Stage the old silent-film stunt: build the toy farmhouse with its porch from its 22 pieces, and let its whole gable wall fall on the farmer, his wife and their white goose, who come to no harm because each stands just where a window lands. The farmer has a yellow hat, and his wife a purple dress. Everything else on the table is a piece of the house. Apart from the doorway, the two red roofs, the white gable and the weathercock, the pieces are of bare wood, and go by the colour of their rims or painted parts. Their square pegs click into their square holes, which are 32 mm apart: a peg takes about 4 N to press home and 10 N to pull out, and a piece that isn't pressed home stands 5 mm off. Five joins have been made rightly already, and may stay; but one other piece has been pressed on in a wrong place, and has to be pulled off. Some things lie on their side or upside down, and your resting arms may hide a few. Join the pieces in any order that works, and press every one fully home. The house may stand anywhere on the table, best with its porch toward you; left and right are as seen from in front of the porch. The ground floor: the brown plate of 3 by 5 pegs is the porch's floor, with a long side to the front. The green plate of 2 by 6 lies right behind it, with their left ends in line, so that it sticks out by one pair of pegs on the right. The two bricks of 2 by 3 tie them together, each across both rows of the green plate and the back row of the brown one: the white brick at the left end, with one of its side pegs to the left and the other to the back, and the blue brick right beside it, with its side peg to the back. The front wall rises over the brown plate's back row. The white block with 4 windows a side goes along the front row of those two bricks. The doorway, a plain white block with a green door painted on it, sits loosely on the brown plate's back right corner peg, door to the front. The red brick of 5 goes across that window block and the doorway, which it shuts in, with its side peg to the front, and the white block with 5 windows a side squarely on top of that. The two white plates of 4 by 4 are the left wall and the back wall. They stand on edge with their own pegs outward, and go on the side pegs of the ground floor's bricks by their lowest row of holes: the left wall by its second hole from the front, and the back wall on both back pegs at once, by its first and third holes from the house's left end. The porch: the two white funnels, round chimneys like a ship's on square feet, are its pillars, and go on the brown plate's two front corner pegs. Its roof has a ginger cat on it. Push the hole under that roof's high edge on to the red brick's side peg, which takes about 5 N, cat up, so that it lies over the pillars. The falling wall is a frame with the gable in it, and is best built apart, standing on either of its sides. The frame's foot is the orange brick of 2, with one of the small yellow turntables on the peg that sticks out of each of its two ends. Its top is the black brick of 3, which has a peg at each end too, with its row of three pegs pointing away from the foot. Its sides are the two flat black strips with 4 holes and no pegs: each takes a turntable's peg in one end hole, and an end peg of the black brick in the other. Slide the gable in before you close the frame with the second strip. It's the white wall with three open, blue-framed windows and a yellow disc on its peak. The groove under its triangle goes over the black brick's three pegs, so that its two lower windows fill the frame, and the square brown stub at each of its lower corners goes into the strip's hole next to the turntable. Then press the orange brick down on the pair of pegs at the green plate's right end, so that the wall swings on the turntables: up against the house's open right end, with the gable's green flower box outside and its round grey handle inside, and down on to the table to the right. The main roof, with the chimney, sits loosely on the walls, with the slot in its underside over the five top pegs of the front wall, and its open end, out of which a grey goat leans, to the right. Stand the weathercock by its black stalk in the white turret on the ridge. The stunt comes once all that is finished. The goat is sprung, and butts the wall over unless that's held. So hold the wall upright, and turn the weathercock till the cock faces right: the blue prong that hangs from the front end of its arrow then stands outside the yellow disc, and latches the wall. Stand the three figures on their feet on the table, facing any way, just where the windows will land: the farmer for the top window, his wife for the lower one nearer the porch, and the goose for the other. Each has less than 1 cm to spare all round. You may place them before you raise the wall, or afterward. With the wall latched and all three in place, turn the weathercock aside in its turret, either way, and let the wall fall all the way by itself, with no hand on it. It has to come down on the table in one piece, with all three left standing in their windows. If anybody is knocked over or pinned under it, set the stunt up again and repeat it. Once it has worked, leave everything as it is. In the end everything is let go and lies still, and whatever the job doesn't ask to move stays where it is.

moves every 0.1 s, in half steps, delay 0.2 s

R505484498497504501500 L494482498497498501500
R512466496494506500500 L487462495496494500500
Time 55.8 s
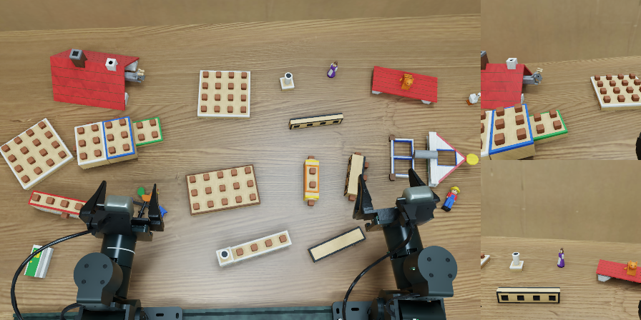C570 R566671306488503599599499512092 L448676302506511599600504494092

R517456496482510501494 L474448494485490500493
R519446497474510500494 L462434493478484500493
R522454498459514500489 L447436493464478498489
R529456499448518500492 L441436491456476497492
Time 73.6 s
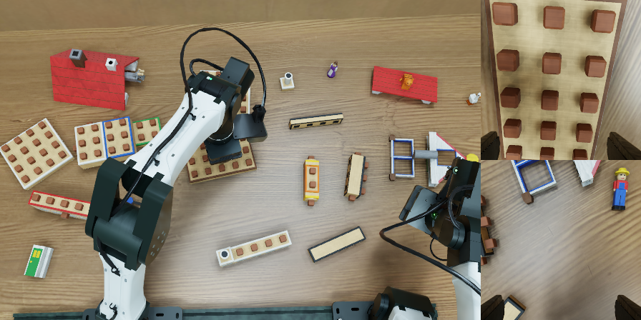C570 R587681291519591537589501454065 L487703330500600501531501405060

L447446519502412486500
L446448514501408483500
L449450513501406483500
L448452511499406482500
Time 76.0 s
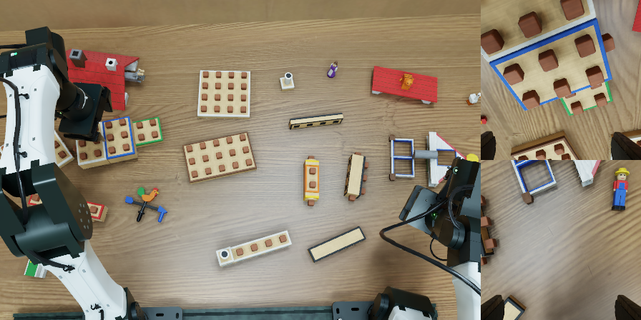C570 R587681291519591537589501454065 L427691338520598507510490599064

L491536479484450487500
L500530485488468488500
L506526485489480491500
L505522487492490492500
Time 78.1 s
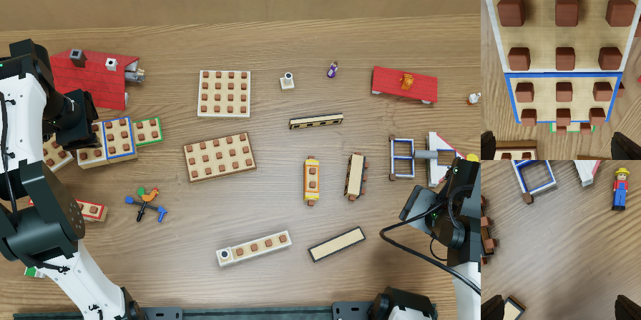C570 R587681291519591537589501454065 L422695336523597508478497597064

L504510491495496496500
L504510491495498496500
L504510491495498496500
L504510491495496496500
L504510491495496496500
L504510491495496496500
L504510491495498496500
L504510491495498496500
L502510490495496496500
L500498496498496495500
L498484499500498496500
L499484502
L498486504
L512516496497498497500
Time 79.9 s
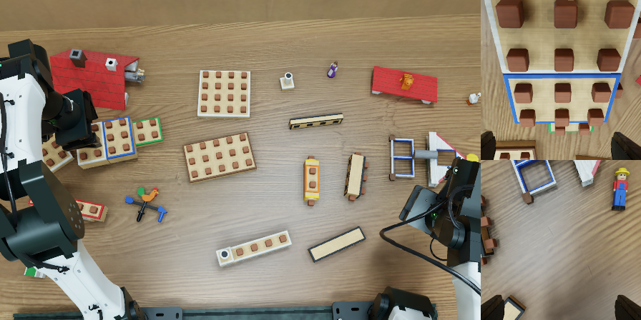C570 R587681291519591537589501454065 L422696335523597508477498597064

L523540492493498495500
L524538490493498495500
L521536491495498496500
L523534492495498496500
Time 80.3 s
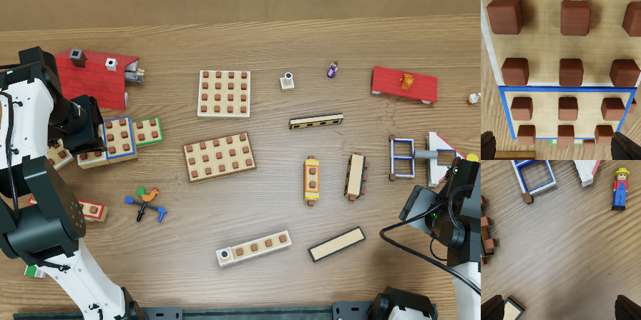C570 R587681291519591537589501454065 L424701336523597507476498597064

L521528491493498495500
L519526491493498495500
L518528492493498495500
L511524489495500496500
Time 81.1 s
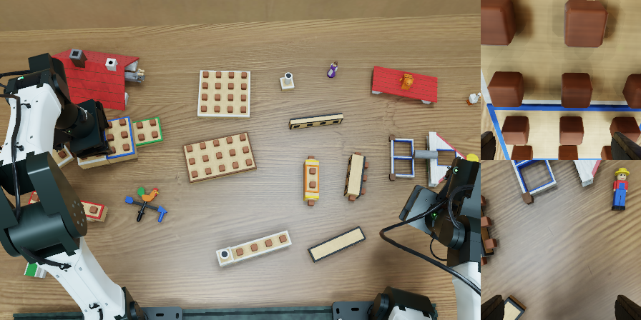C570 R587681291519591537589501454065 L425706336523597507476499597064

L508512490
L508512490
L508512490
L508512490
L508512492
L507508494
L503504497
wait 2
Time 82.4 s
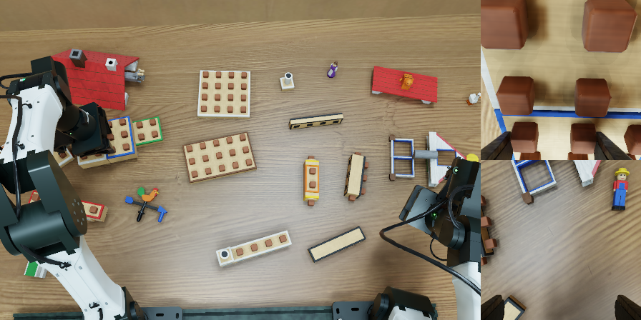C570 R587681291519591537589501454065 L426708335525597505476501597045

L500500500500502500460
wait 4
L501468509507502505490
L499434519514504512490
L500418515514508512490
L502402510516510513490
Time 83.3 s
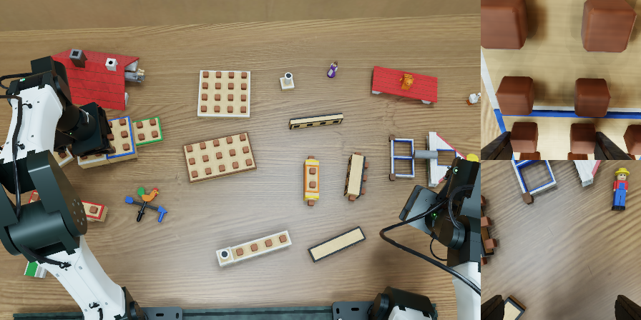C570 R587681291519591537589501454065 L426708335525597506476501597045

L513386501521518513490
L520372493522526514490
L531378478521532513490
L535396467519536512490
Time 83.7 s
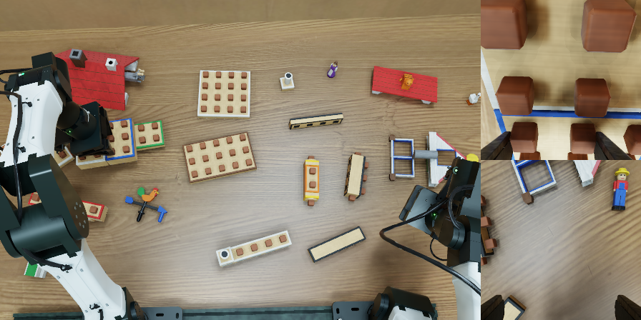C570 R587681291519591537589501454065 L428702331524597500482504598045

L530418465515532511490
L530422454515536511490
L535418443512542512490
L538412436514548512490
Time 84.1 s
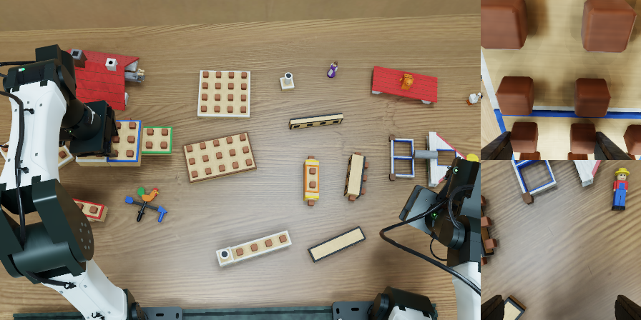C570 R587681291519591537589501454065 L434691326523597499500501600045

L537408437519550512490
L530420443519550512490
L527434446517550511490
L523450460515550511490
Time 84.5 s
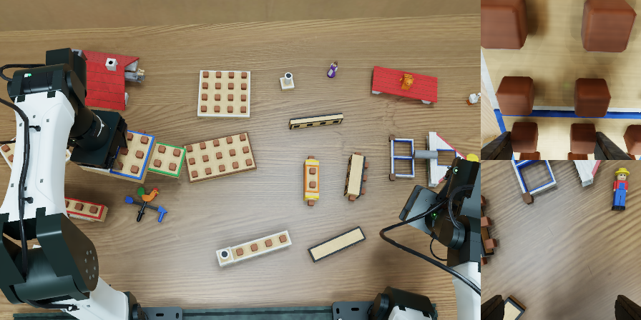C570 R587681291519591537589501454065 L441681315520598495523500597045

L522460468512550512490
L518458488517552511490
L517452501521552511490
L517464507518552510490
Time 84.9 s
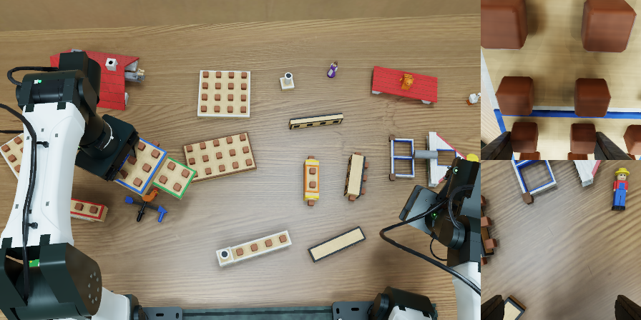C570 R587681291519591537589501454065 L446677310516598493548499588045

L518478510513552510490
L517482505510552508490
L516482504509550510490
L514480504510550508490
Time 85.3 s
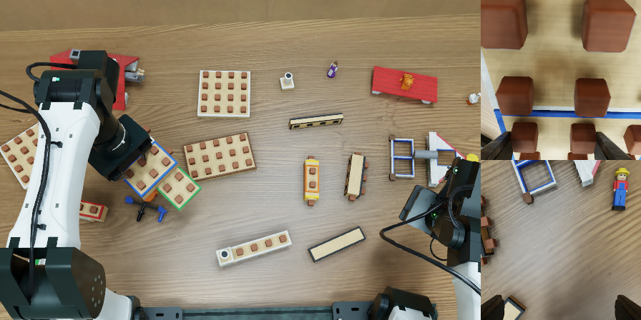C570 R587681291519591537589501454065 L450677309512599491570498572045

L516476504511552509490
L516474502511552509490
L516474502510552508490
L516476504510552506490
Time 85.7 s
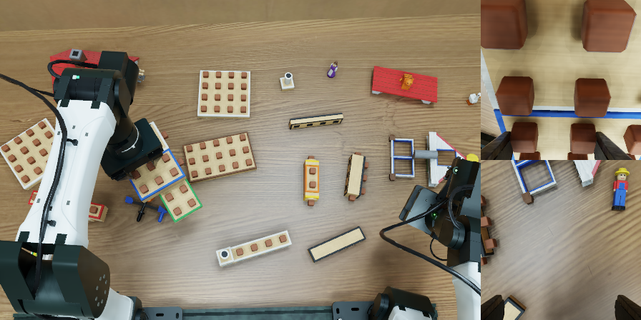C570 R587681291519591537589501454065 L453677309508599488584500554045

L516476504510552506490
L516476504510552506490
L516476502510552506490
L516476502510550506490
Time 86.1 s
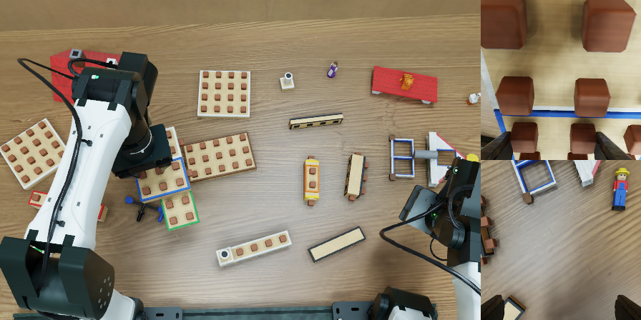C570 R587681291519591537589501454065 L456677307503599487595501530045

L516476502508550506490
L516476502508552508490
L516476502508552506490
L516476502508552506490
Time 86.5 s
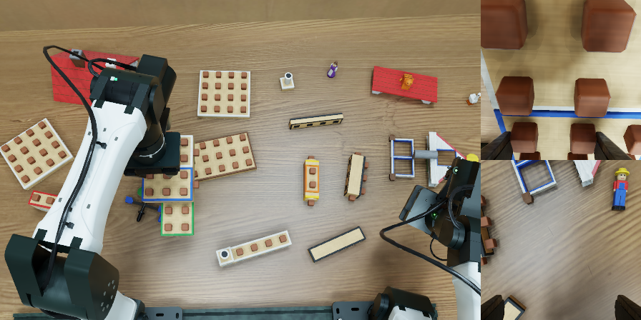C570 R587681291519591537589501454065 L461677306498599486600502500045

L514474502508552506490
L514474502507552505490
L514474502507552505490
L514476502507552505490
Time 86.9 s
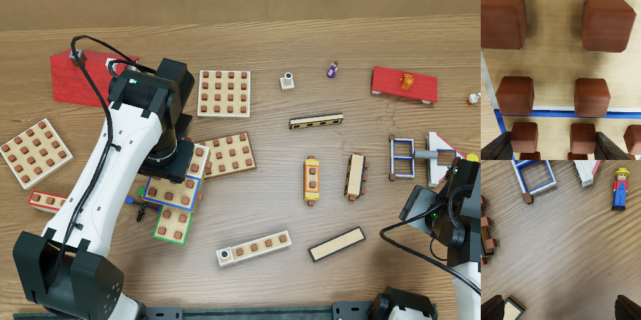C570 R587681291519591537589501454065 L464677305493599486596503474045

L516476502507552505490
L521480513508552506490
L525486523511550505490
L532494533509550504490
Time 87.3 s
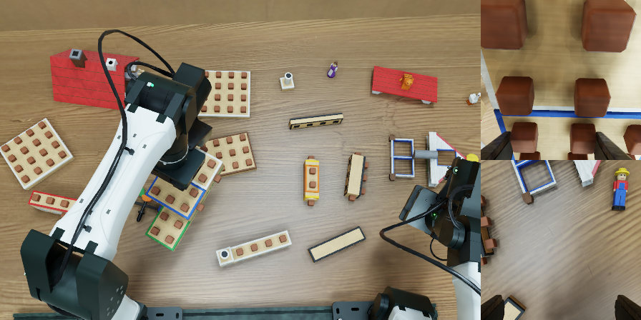C570 R587681291519591537589501454065 L467677304488598487586503449045

L535500541508550506490
L543510553509552504490
L548516557507552505490
L550520556507552505490
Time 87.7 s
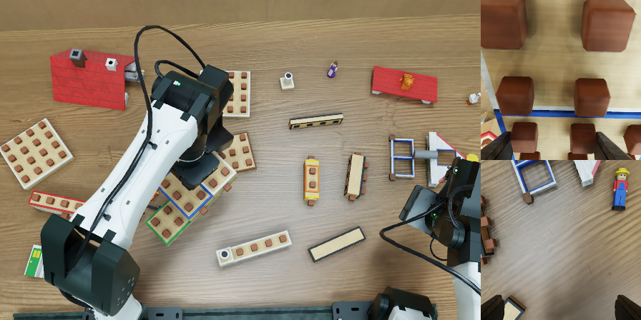C570 R587681291519591537589501454065 L472679306484598488572503431045

L552522557507552505490
L552524552507550505490
L552524552507550503490
L536508539510536502490
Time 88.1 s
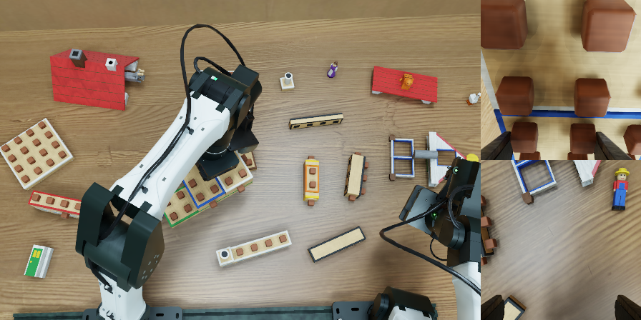C570 R587681291519591537589501454065 L481688313478597490549502413045

L529506534510530502490
L525506532510524502490
L524506530510520502490
L516508520507516503490
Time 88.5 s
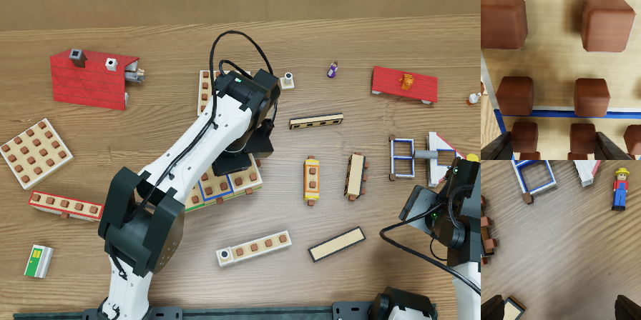C570 R587681291519591537589501454065 L487695318476597492531500405045

L508504512507512503490
L502502510507508503490
L498504504505506504490
L498508499502504505490
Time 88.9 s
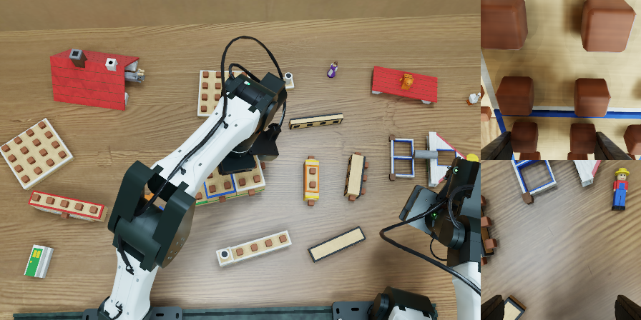C570 R587681291519591537589501454065 L489699319475597494524500403045

L497506501502504505490
L499506502505504504490
L498504504506502502490
L498500504504500500490
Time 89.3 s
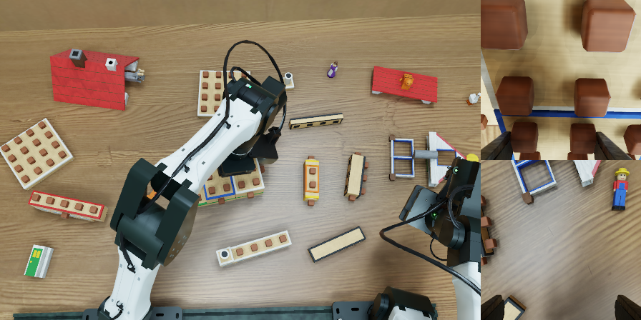C570 R587681291519591537589501454065 L489702319474596492523498403045

L496494505503496497490
L498492506
L498492504
L501490503
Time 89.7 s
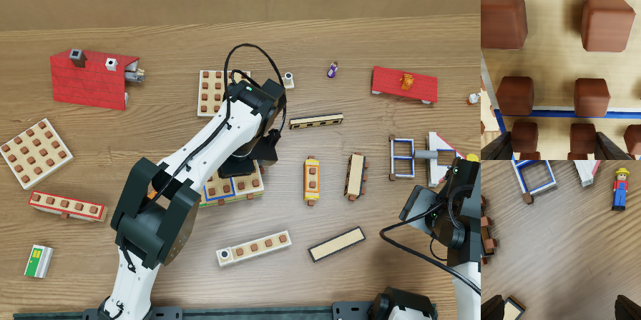C570 R587681291519591537589501454065 L489704319474596492522498402045

L501490503
L500490504
L500490504
L500490504
L500490504
L500490504
L501490503
L501490503
L499490502
L499490502
L499490502
L499490502
L499490502
L501490503
L501488503
L501488503
L501488503
L500488504
L500488504
L500488504
L500488504
L501488503
L501492503
L501496503504496495490
L499498502503496497490
L498496499
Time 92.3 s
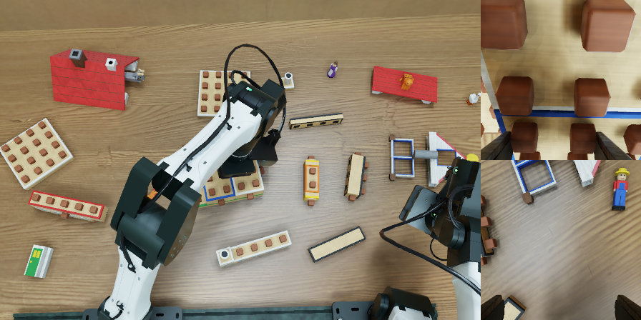C570 R587681291519591537589501454065 L489704319474596492522498403045

L498494499
L500492500
L500492500
L500492500
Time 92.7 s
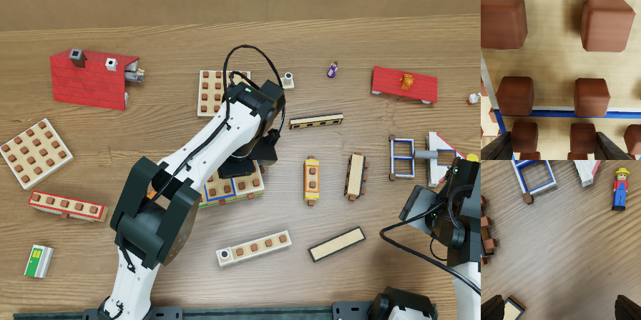C570 R587681291519591537589501454065 L489705319475596493523499403045

L500492500
L500492500
L500492500
L500490500
L500492500
L500492500
L500492500
L500490500
L500492500
L500492500
L500492500
L500492500
L500492500
L500490500
L500490500
L500492500
L500492500
L500492500
L500490500
L500490500
L500490500
L500496500
L501500498
hold
L499494497
L501492498
L499492497
L501492498
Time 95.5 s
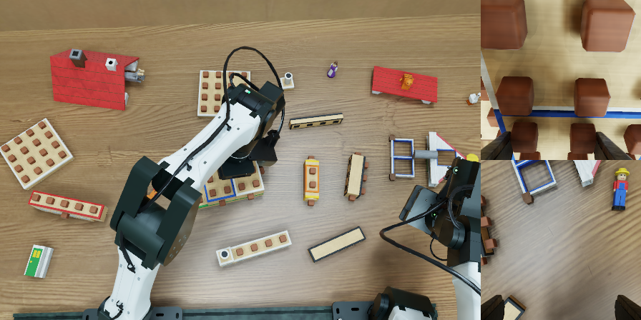C570 R587681291519591537589501454065 L489706319475596493524499403045

L501492498
L501492498
L500492500
L500492500
L500492500
L500492500
L500492500
L500492500
L500494500
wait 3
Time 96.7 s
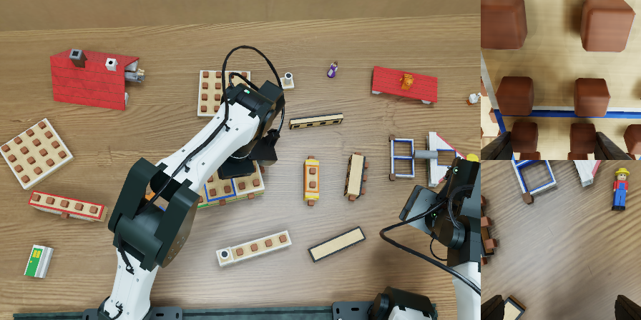C570 R587681291519591537589501454065 L489705319475597494524500403045

hold
L500502500
L501504498
hold
hold
L500500500
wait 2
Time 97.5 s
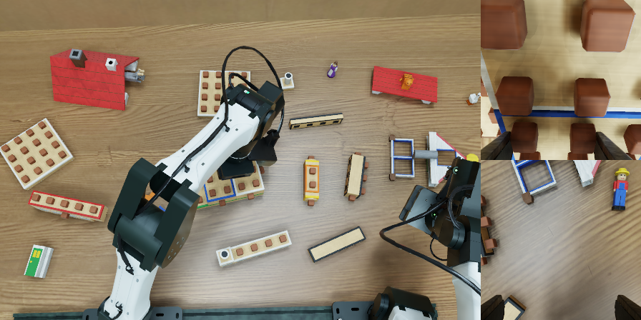C570 R587681291519591537589501454065 L489705319475597494524500403045

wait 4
L502502501
L502504501
L501506498
L501506498
L500506500
L500506500
L500506500
L500506500
L500506500
L500506500
L500506500
L500506500
L500506500
L500506500
L500504500
L500504500
L500504500
L498504499
L500504500
L500504500
L500504500
L500504500
L500504500
L500504500
L500504500
L500504500
L500504500
L500504500
hold
hold
hold
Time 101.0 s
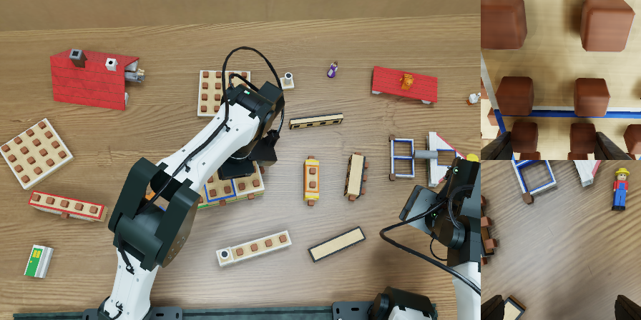C570 R587681291519591537589501454065 L489706319475597494524500403045

hold
L500514496496500500490
L500528489491500501490
L499536482488500502490
L497546475484500502490
L495556470480500502490
L496566464475498503490
L496564464477498503490
L494572458472498504490
L493578454470498505490
L494582452468498504490
L492582451468498504490
L492584447468498504490
L493586445465498505490
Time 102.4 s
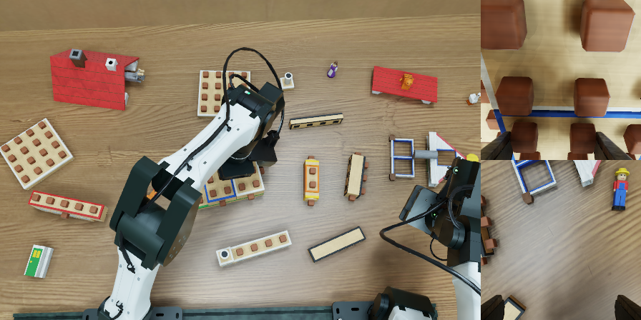C570 R587681291519591537589501454065 L489707319475597493524499403045

L492586440464498504490
L491590438464498504490
L491590440464498504490
L491590440464498504490
L492588440464498504490
L492588440464498504490
L492588440464498504490
L492588440464498504490
L492588440464498504490
L492588440464498504490
L494566456472498504490
L496542472482498501490
L498522484491500501490
L501502498500500500490
L501504498498500499516
L501504498498500499516
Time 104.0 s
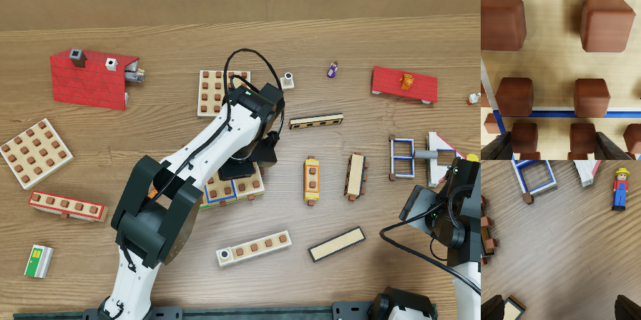C570 R587681291519591537589501454065 L489708319475596493524499403045

L501504498498500499514
L501504498
L501504498
L501504498
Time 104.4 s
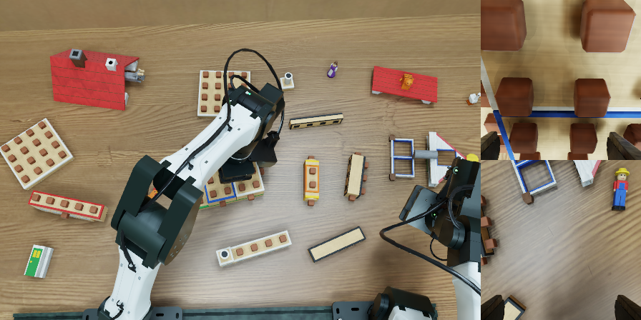C570 R587681291519591537589501454065 L489708319475596492524499403059

L501504498
L501504498
L499504497
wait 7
L497502497
hold
hold
hold
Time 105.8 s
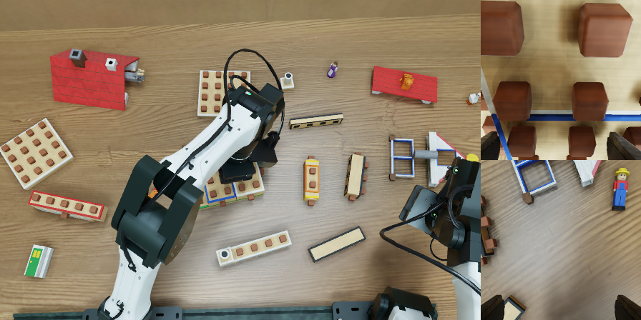C570 R587681291519591537589501454065 L490708319475597492524498403059

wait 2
R501492498505500498500 L508484508506500502500
R500482496510500498500 L514466514509500504500
R499488497508500497500 L519432521515500500500
R499490497505500498500 L519404523521500496500
R486494507497498507500 L509392521519500491500
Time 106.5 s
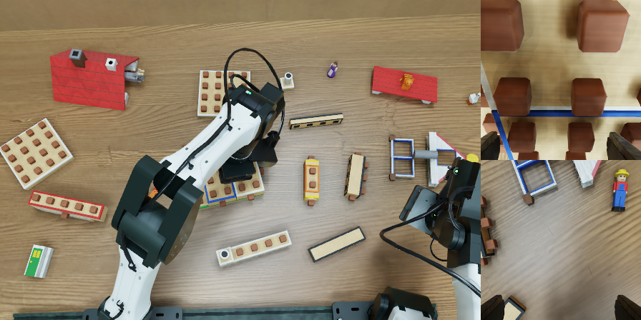C570 R587680291519590539589501454065 L490706319475597492524498403059

R471494518493496517500 L499380517520500484500
R445494529488496528492 L478370512523498481500
R423500535483496534492 L457370504526498480500
R395506534476500542488 L442366504531498478500
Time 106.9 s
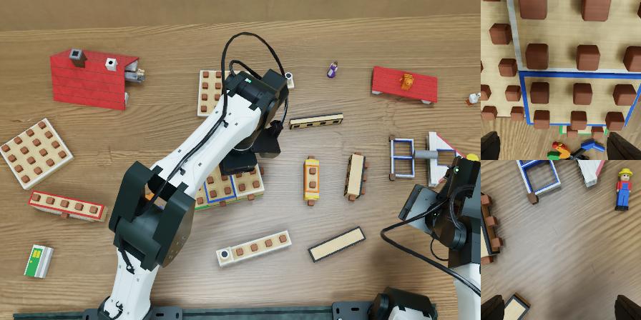C570 R585679292516591537589503455063 L490695320477597495524501403059

R376508533470502546491 L436366502536500476500
R364508525461508547487 L432370491537502479500
R359510517455512544491 L430374481536502481500
R355512504451516538487 L445392466531506483500
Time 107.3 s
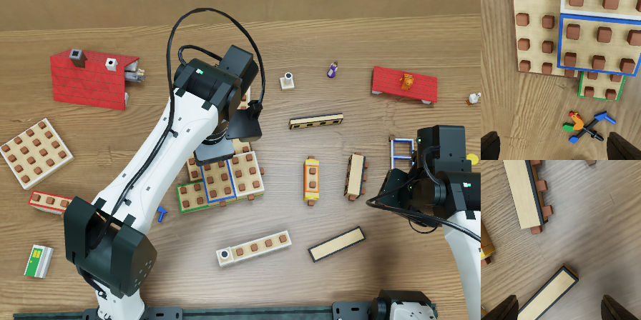C570 R569683296496598519590512458046 L480676322487599510528513405059

R353514493447518532491 L458410454526510485500
R355514478442518524487 L491446429512522486500
R356516470441520517491 L514470408501530487500
R362518457439520507488 L537498392489536489493
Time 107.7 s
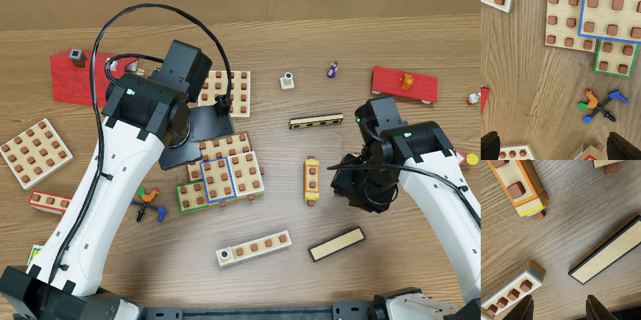C570 R549686297481598495587515453032 L471662318495597523530524408059

R366520448437522500492 L552514381480540490493
R371522440438522492490 L552524375476542490492
R376526433441522486494 L547526372473542491495
R395528434448520485500 L536526368473540491494
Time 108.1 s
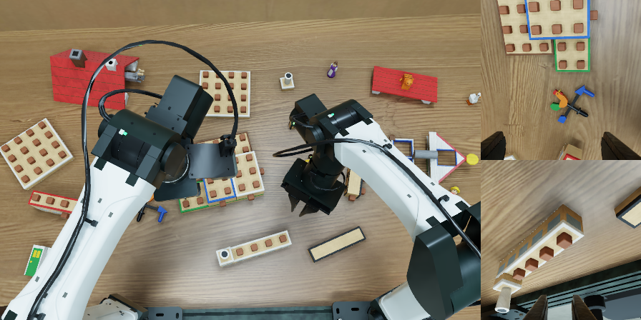C570 R525691290477589461584498446013 L475663300503599517513516402052

R412532441453518483500 L528526365472540490500
R437530459467516486493 L525530383478540486494
R450530475480512492493 L526534400481540483500
R476526479485508494500 L529548432487544479500
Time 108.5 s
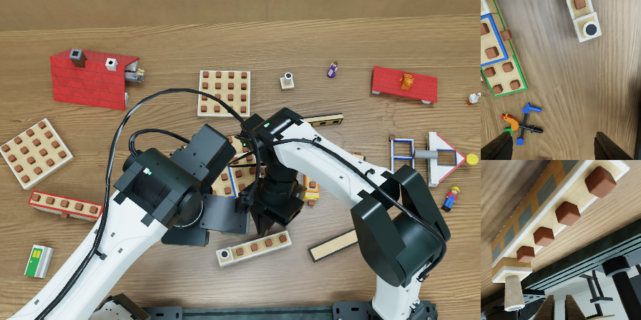C570 R509698280482578440579476444004 L480670280506600499492499400044

R495524476486506492500 L536558461495546476500
R506520481491502490500 L534576492497542477500
R512518486496500490500 L530588511498540480500
R509516489497498492500 L523576512499534482500
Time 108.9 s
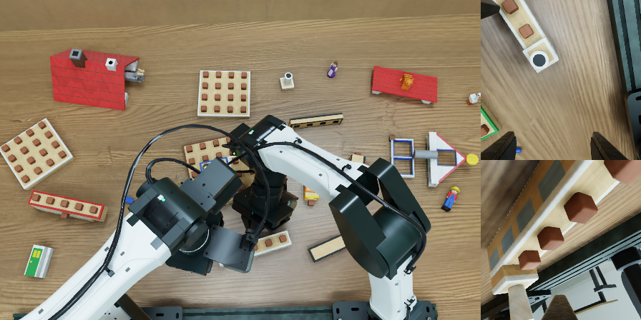C570 R506701278482574436576470443000 L484679271512599490475494403042

R509514489497498492500 L517562507499528487500
R508514490499498493500 L514532497500520489500
R506514490499498493500 L513516490499512493500
R508514490497498492500 L508504492498506495500
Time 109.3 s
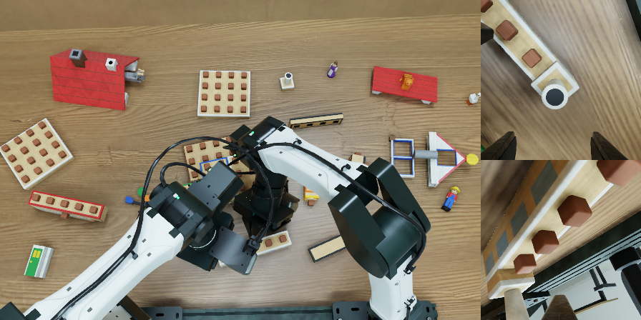C570 R506702277482574435576468443000 L488694274519597488457498410042

R506512490497498492500 L503500497500504496500
R506512492499498493500 L504498500
R506512492499498493500 L504496500
R506512492499498493500 L504496500
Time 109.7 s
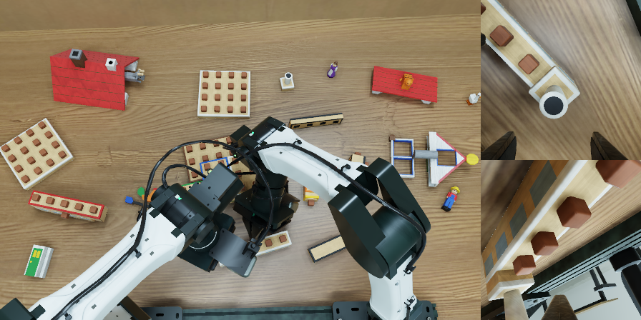C570 R506702277482574435576468443000 L488696274520597487454498411042

R506512492499498493500 L505496498
R506512492499498493500 L505496498
R506512490499498493500 L505496498
R506512490499498493500 L505496498
R506510492498498495500 L505496498
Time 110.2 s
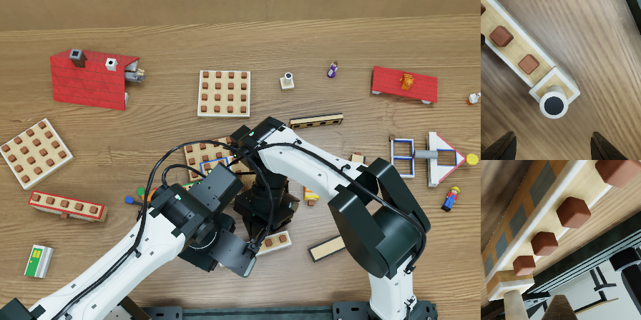C570 R506702277483574435575468443000 L488696274520597488454498411042

R505510493498498495500 L504496500
R505510493 L503496499
R505510493
R505510493
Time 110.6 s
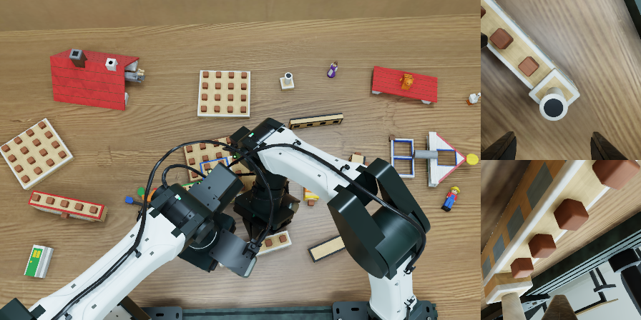C570 R507702277483574435575467443000 L489696274521597487454498411042

R505508493
R505508493
R504510495
R504510495
R504508495
R504508495
R502508494
R504508495
R504508495
R502508494
R502508494
R502508494
R502508494
R502516494
R504524495
R504528495
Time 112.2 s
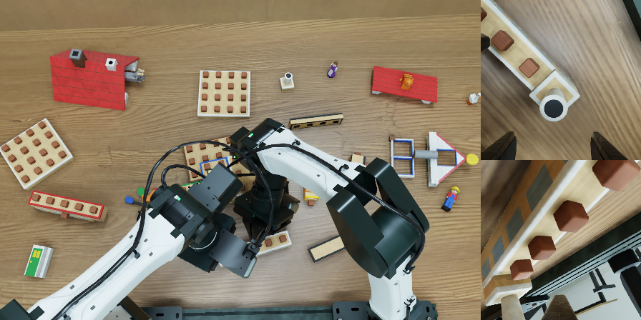C570 R507703277484574435575466443000 L489696273522597487453499412042

R506528496
R504526495
R504526495
R512528498500498494500
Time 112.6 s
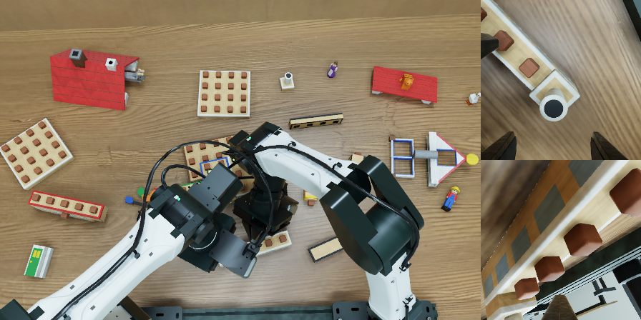C570 R507707277484574435576467444000 L489696273522597487453499412042

R520530500503494488500
R528534501504492484500
R534544501506490481500
R534542501506490481500
